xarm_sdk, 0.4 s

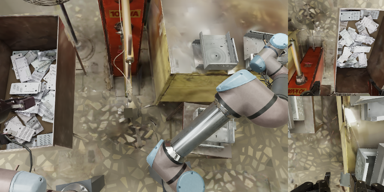R 524 -879 134, -8 -32 -94, 97 -26 1, 39. L 373 308 538, 48 0 -88, 1 100 1, 88. Camera 145 -9 1165, 29 -13 -95, -16 -98 9
right.set_servo_cartesian([524.2, -879.3, 133.6, 179.6, 19.4, 74.9])
right.set_gripper_position(382)
left.set_servo_cartesian([372.5, 308.2, 538.4, 179.5, 28.7, 179.2])
left.set_gripper_position(849)

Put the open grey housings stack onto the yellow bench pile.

right.set_servo_cartesian([527.5, -882.8, 136.8, 179.6, 19.3, 74.9])
right.set_gripper_position(385)
left.set_gripper_position(850)
